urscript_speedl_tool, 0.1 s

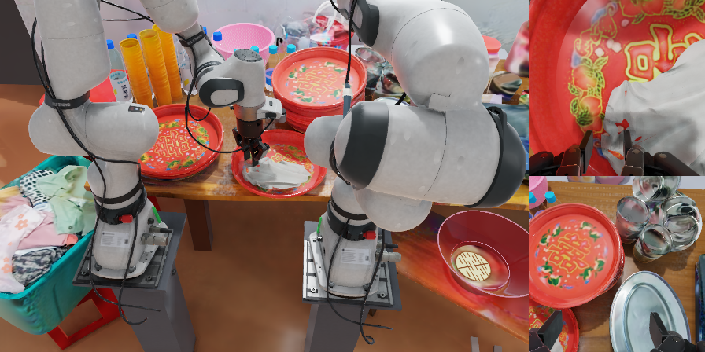R 285 511 973, 4 86 50, 100 -2 -5, 89. L -42 884 929, 0 100 -2, 69 -1 -73, 34. Camera 914, 0 72 70, 100 0 0

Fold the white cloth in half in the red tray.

speedl(in_tool([0.000, 0.000, 0.000, 0.00, 0.00, 0.00]), a=5) # right
rq_move(0) # right
speedl(in_tool([-0.006, 0.002, -0.106, 0.02, 0.00, -0.02]), a=5) # left
rq_move(157) # left
